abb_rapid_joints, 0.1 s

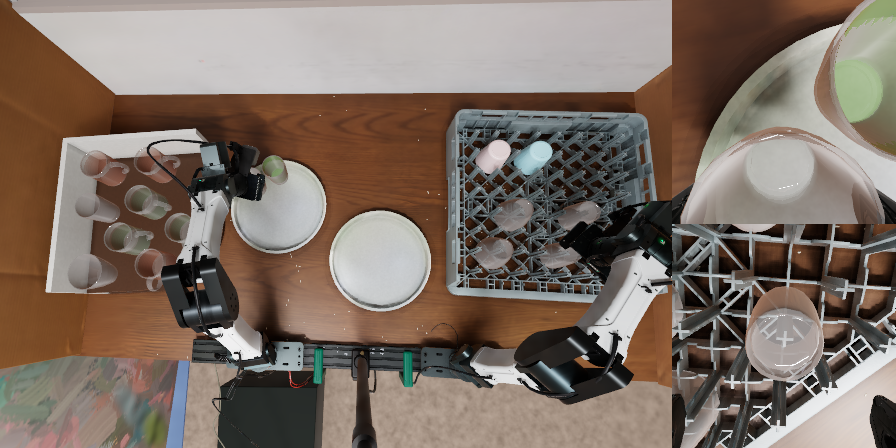R joints -40 102 89 -68 0 2, 271 -491 171, 12 -11 -99, -69 -72 -1, 81. L joints 10 114 83 -37 11 22, 455 308 88, 39 -10 -92, -24 -97 1, 63. Camera 146 7 1042, 20 7 -98, 3 -100 -6
T_ROB_R: MoveAbsJ [-39.8,101.7,88.7,-67.9,0.2,2.2], vmax, fine, tool0;
T_ROB_R: g_MoveTo 80.5;
T_ROB_L: MoveAbsJ [10.2,114.4,82.9,-37.3,10.8,21.7], vmax, fine, tool0;
T_ROB_L: g_MoveTo 62.9;

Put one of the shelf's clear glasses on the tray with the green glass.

T_ROB_R: g_MoveTo 80.6;
T_ROB_L: MoveAbsJ [10.2,114.9,81.7,-35.8,9.7,20.8], vmax, fine, tool0;
T_ROB_L: g_MoveTo 52.5;
